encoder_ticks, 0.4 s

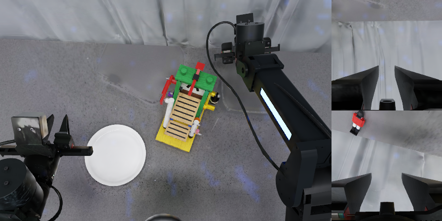R joints 5 142 115 -18 18 -5, 638 -250 128, 67 -26 -70, 6 95 -29, 54. L joints -7 65 36 6 -6 0, 376 223 279, 91 -1 -42, 3 100 4, 27. Camera 235 0 768, 31 -1 -95, -2 -100 0
2106,3666,3361,1843,2257,1989,54,1967,2791,2456,2119,1981,2045,27

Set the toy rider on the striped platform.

2046,3693,3228,1977,2302,2262,55,2078,2542,2444,1788,2028,2046,27
